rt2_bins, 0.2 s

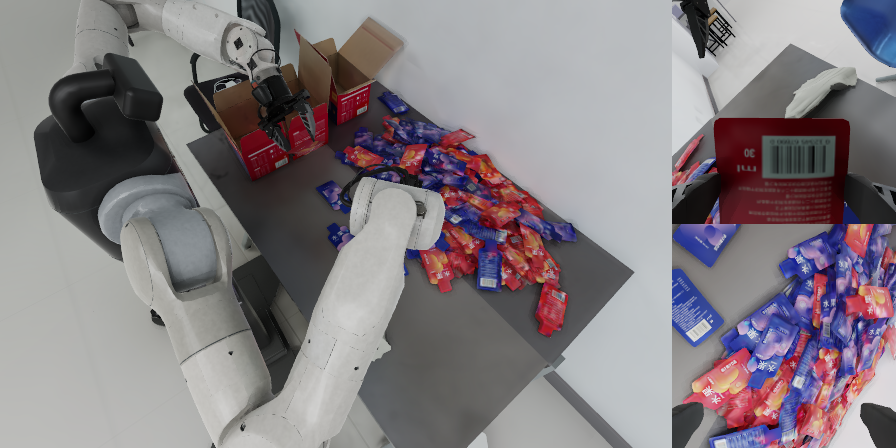R 373 -304 299, 50 28 -82, 65 51 57, 82. L 331 15 280, -8 -87 -49, -72 40 -57, 63. Camera 48 -517 837, 32 45 -83, 81 -59 0

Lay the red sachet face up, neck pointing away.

0 128 160 150 152 135 161 0 134 111 168 81 151 133 185
